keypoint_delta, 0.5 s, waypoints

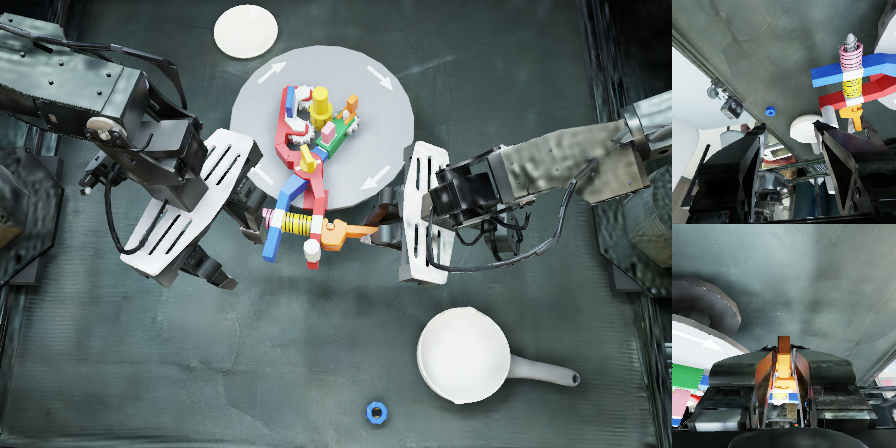R 36 651 213, -50 87 4, -9 0 -100, 10. L -96 564 156, 23 95 -22, 48 9 87, 43. Camera 776, 0 95 33, 100 0 0

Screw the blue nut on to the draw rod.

R500500500499500490501500509 L588533380496502511456514531
